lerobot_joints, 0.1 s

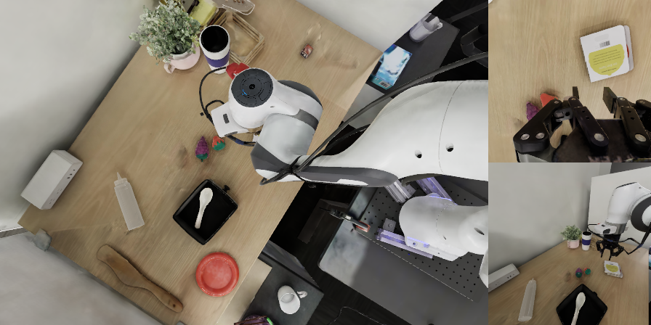R joints -4 26 9 -114 -7 139 -86, 605 41 128, -1 -2 -100, -100 -7 1, 41. Camera 537 194 902, 4 -7 -100, -86 -51 0
{"j1.pos": -4.3, "j2.pos": 25.6, "j3.pos": 8.9, "j4.pos": -114.2, "j5.pos": -7.1, "j6.pos": 139.0, "j7.pos": -86.2, "grip.pos": 47}

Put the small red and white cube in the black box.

{"j1.pos": -8.4, "j2.pos": 22.6, "j3.pos": 8.9, "j4.pos": -118.1, "j5.pos": -3.9, "j6.pos": 140.3, "j7.pos": -90.7, "grip.pos": 47}
